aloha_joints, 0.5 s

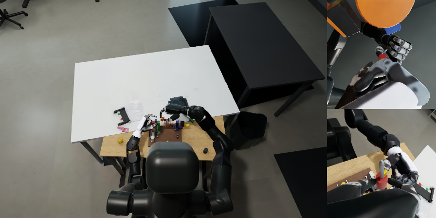R joints -63 -26 34 16 5 -9 43, 473 26 246, -42 62 -66, 54 76 37, 19, tips -22 108 163, -23 148 180, -27 98 112, -47 103 114, -64 103 107. L joints -25 -2 15 6 1 -7 -32, 479 65 211, -11 -86 51, 92 11 38, 34, tips 47 107 158, 50 165 163, 42 111 103, 62 113 95, 77 117 89. Camera -90 27 1272, 52 -1 -85, -1 -100 0
[-0.435, -0.029, 0.254, 0.100, 0.015, -0.122, -0.555, 0.46, 0.047, 0.107, 0.158, 0.050, 0.165, 0.163, 0.042, 0.111, 0.103, 0.062, 0.113, 0.095, 0.077, 0.117, 0.089, -1.108, -0.448, 0.592, 0.281, 0.080, -0.156, 0.749, 0.27, -0.022, 0.108, 0.163, -0.023, 0.148, 0.180, -0.027, 0.098, 0.112, -0.047, 0.103, 0.114, -0.064, 0.103, 0.107]

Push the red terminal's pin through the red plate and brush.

[-0.438, -0.040, 0.195, 0.074, 0.016, -0.092, -0.491, 0.54, 0.047, 0.108, 0.158, 0.050, 0.164, 0.163, 0.042, 0.111, 0.103, 0.062, 0.113, 0.095, 0.077, 0.117, 0.089, -1.108, -0.448, 0.592, 0.281, 0.080, -0.156, 0.749, 0.00, -0.022, 0.107, 0.163, -0.023, 0.148, 0.180, -0.027, 0.098, 0.112, -0.047, 0.103, 0.114, -0.064, 0.103, 0.107]
